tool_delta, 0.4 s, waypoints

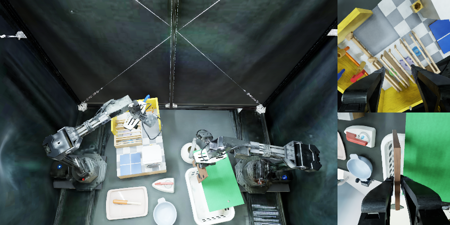R 164 993 211, -21 96 -17, 95 24 21, 8. L -152 983 424, 9 100 -4, -45 0 -89, 40. Camera 1244, 0 90 44, 100 0 0

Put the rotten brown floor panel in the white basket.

R365474515462513504492 L500500500500500500501
